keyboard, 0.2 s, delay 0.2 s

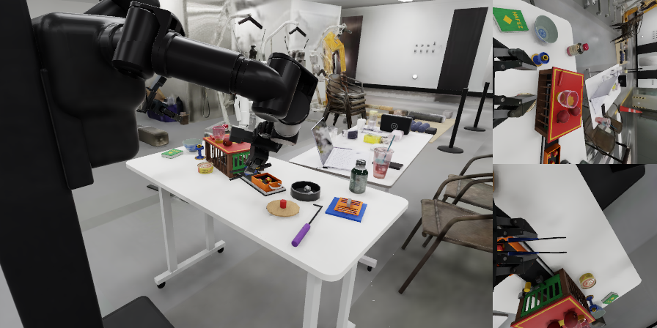R 10 415 1043, -36 79 49, 4 -51 86, 29. L -310 291 1327, 68 57 46, 56 0 -83, 42. Camera 542, 0 36 93, 100 0 0

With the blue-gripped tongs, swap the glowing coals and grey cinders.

R> a9 f9 s5 k2 e5 j5 x3
